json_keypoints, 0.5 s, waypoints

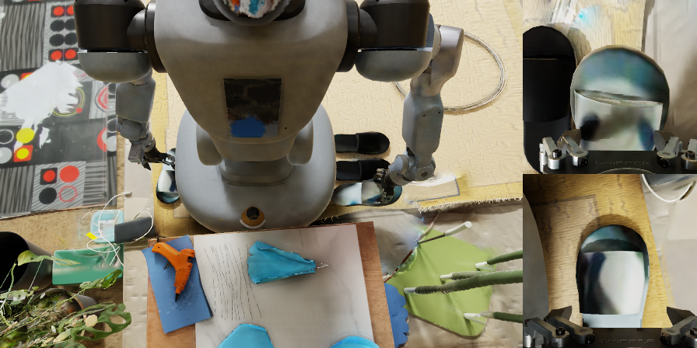R -88 -357 69, 19 12 -97, -8 -99 -13, 103. L 15 434 132, 0 -13 -99, 100 2 0, 78. Camera 369 5 1441, -31 1 -95, 1 100 1
{"right": {"points": [-111.0, -371.2, 186.1, -82.6, -296.8, 77.4, -92.6, -417.9, 61.1]}, "left": {"points": [15.3, 449.3, 250.6, 64.3, 434.9, 131.4, -33.9, 433.4, 131.8]}}

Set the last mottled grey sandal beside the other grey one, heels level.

{"right": {"points": [-109.6, -369.8, 173.6, -81.3, -295.3, 64.8, -91.1, -416.8, 48.6]}, "left": {"points": [14.2, 457.1, 215.2, 42.5, 442.3, 96.0, -15.2, 441.3, 96.4]}}
